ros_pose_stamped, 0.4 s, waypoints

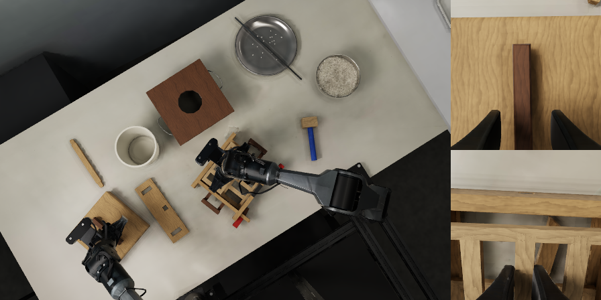R 302 8 88, 7 7 -100, 36 -93 -4, 12. L 321 400 96, 31 9 -94, 31 -95 1, 33. Camera 247 52 1331, 8 -5 -100, -52 -86 0
right_pose: {position: {x: 0.3015, y: 0.0076, z: 0.0884}, orientation: {x: -0.982, y: -0.181, z: -0.040, w: 0.028}}
right_gripper: {position: 0.0115}
left_pose: {position: {x: 0.3212, y: 0.4004, z: 0.0958}, orientation: {x: -0.974, y: -0.156, z: -0.165, w: 0.019}}
left_gripper: {position: 0.0332}

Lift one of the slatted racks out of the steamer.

right_pose: {position: {x: 0.3252, y: -0.0621, z: 0.1208}, orientation: {x: -0.982, y: -0.180, z: -0.040, w: 0.030}}
right_gripper: {position: 0.0000}
left_pose: {position: {x: 0.3182, y: 0.3280, z: 0.1303}, orientation: {x: -0.979, y: -0.157, z: -0.132, w: 0.004}}
left_gripper: {position: 0.0253}
